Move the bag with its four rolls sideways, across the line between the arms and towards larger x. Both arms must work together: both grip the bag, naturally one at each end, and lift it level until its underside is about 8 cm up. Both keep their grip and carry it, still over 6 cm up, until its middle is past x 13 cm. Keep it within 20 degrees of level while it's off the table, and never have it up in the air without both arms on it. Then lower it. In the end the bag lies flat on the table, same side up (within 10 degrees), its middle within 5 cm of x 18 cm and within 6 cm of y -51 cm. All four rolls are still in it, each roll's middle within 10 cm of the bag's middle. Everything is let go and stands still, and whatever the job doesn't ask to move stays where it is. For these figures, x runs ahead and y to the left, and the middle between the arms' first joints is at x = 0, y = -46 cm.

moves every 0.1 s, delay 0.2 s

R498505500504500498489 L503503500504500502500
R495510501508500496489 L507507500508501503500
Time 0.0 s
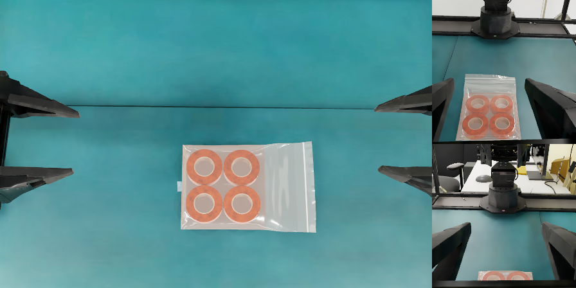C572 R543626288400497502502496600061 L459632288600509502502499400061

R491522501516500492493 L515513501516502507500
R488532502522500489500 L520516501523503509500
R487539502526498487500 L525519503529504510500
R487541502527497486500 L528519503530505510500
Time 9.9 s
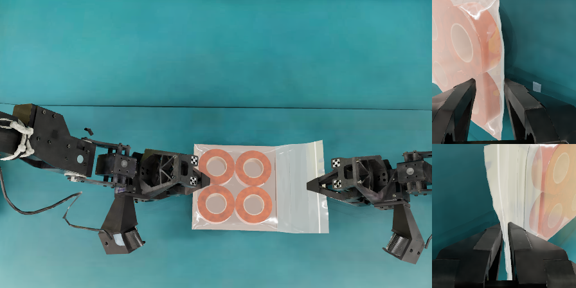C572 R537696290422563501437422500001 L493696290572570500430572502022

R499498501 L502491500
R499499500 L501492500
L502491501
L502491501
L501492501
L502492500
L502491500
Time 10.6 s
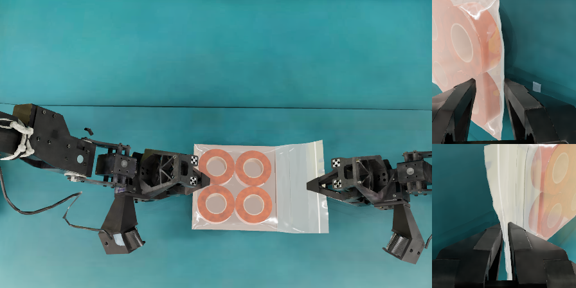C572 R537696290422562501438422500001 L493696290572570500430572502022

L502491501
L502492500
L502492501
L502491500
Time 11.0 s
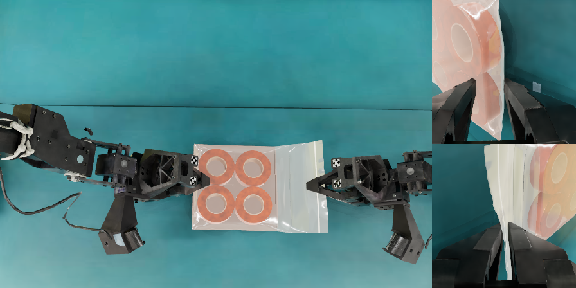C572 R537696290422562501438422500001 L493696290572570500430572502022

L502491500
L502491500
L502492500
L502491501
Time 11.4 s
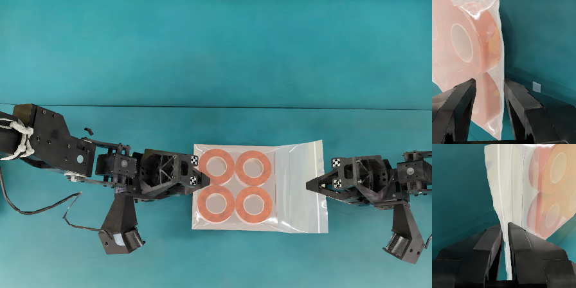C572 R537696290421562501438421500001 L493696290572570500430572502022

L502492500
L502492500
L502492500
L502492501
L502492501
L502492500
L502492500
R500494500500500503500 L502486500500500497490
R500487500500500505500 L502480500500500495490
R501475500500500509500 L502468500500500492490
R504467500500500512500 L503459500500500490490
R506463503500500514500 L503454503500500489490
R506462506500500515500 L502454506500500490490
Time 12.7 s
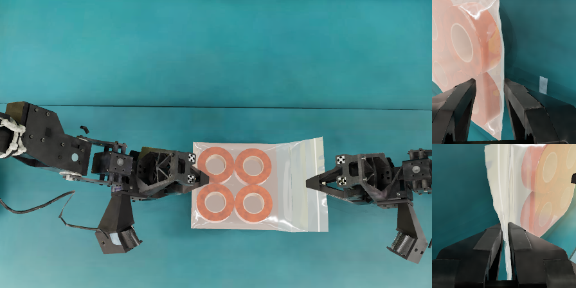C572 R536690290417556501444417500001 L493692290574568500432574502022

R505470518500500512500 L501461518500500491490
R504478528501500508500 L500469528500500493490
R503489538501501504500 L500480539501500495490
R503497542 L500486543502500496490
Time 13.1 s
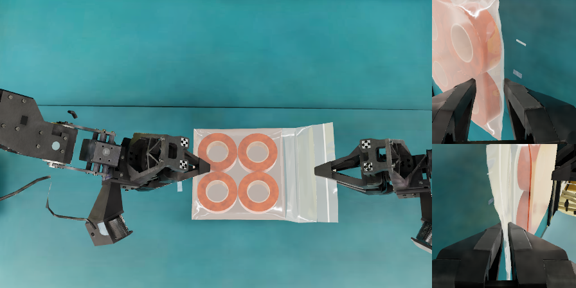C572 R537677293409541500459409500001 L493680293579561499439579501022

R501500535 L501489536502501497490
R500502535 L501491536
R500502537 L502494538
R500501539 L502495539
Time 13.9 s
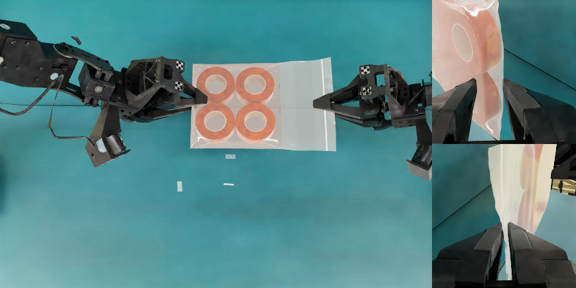C572 R537676320408539500461408499001 L492677321581559500441581500021

R500509534500500497500 L502501533501500499490
R500517528500501494500 L502509527501500501490
R500522519500501492500 L503514518
R500527510500502490500 L503518509501500502490
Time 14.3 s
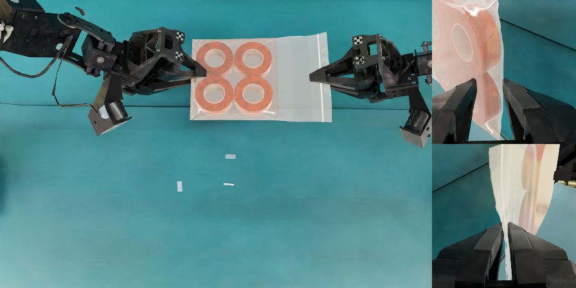C572 R536678331410543500457410499001 L491680331580560500440580500021

R500526506500502490500 L503517505
R500521504500502492500 L503513503501500501490
R499517504500501493500 L504510503
R499514504500501494500 L504508502501500501490
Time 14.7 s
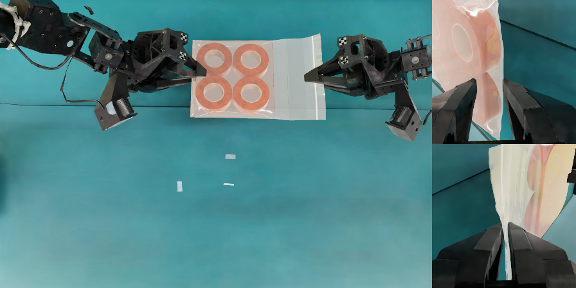C572 R536687333415553500447415499001 L491688333578563499437578500020

R500512503500501495500 L504505502
R500510502500501496500 L504503501
R500509502500501497500 L504502501
R500508502500501497500 L504502501501500500490
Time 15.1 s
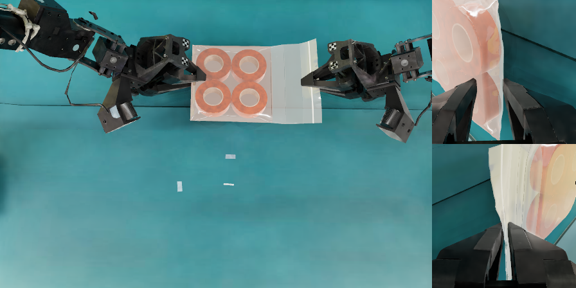C572 R536692333419559500441419499001 L491692333577564500436577500020

R500509502500501497500 L504502501
R500508502500502497500 L504501501
R500505502 L504498501
R500501502 L504496501
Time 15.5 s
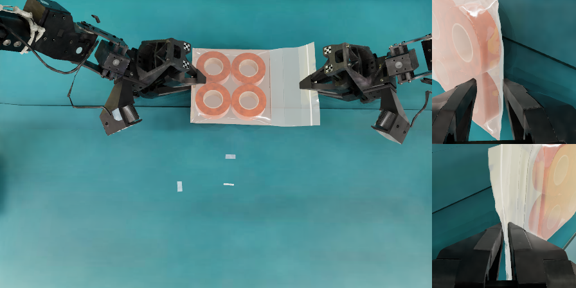C572 R535695333421562500438421499001 L491695333576565500435576500020

R500499503 L505494500
R501499502 L504494500
R501499502 L504494501
R500499502 L504494501
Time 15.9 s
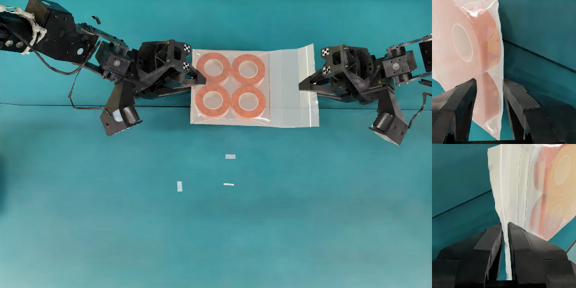C572 R535696333422562500438422499001 L491695333576565500435576501020

R500499502 L504494501
R500499503 L504494500
R501499502 L504494501
R500499502 L504494500
R501499502 L505494500
R501499502 L504494501
R500499503 L504494501
R500499502 L504494500
R501499502 L504494501
R500499503 L504494500
R500499502 L504494501
R501499502 L504494500
R500499502 L504494501
R501499502 L504494500
R501499502 L504494500
R500499502 L504494500
L504494500
R500499502 L504494500
R501499502 L504494500
L504494500
R500499501500500500540 L504494501500500499536
R500499501500500500540 L503494500500500499536
R502498502500501501529 L502494500501500499528
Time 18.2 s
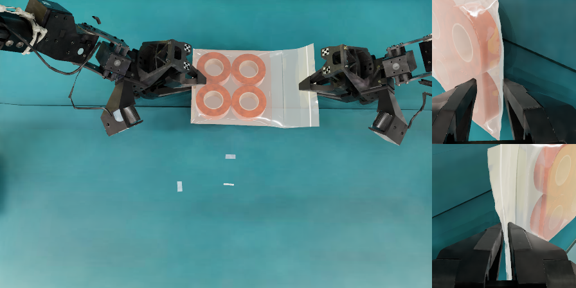C572 R535696333422562500438422500010 L491695334576565500435576500026

R503498502500501501510 L501494500501500499509
R510498502 L497494499
R516498501 L493494500
R525495500 L484493500
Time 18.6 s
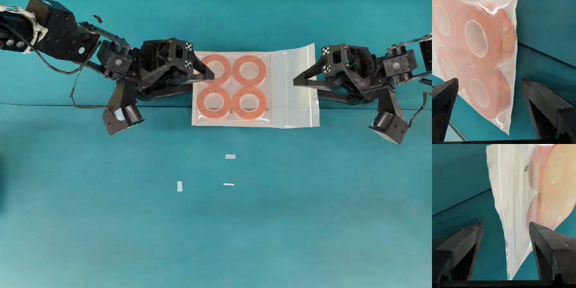C572 R536695334422562500438422500040 L491694334576565500435576500055

R529492499 L477493499
R522494498 L480495501
R521489497 L479491501
R523484496 L476487499
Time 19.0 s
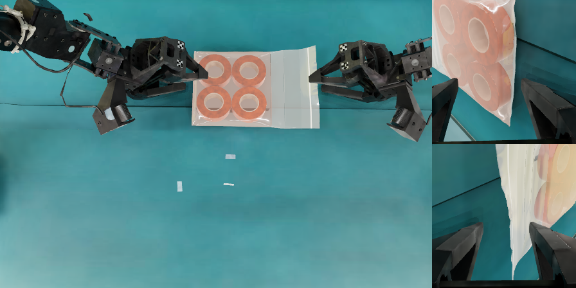C572 R544694335422562501438422500040 L488691334577564500436577502055

R522480498 L476483500
R518480498 L479484501
R511487496 L486491500
R506495497 L491498500
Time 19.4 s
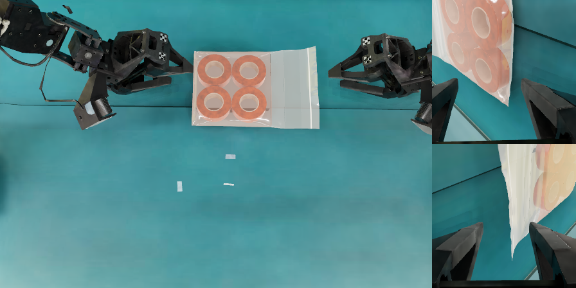C572 R550688335421562501438421500040 L482686334577564500436577501055

R503499497 L493503498
R503501497 L494503499
R502501497 L494503499
R502500497 L494503500
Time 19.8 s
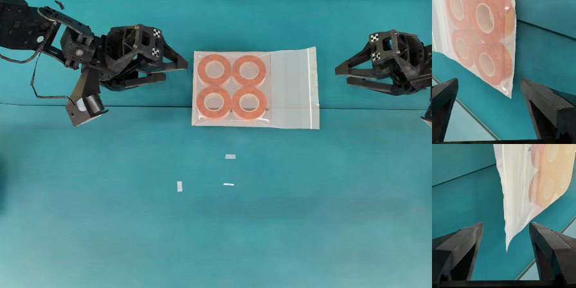C572 R551686334422562501438422499040 L481684333577564500436577502055

R502500498 L494503500
R502500498 L494503500
R502501498 L494503500
R502501498 L495503499
R502500498 L496502500
R502500498 L497501500
R502501498 L497501500
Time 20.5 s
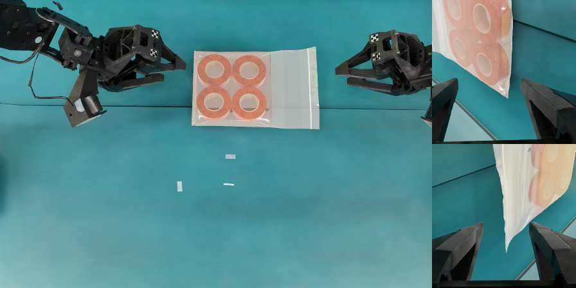C572 R551686334422562501438422499040 L480685333577564500436577502055

R502501497 L498501500
R502500498
R502500498
R502500498 L498502500
R502501498
R502500498
R502500498
R502500499
R502501498
R502501499
R501501499
R501501499
R502500499
R502501499
R502501499
R501501498
R501501498
R501501498
R501501498
R501501498
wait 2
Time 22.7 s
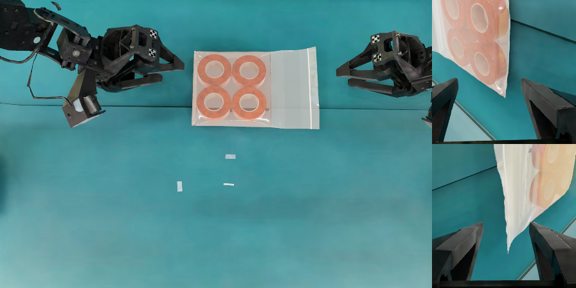C572 R551686334421562501438421500040 L479685333577564500436577501055

done
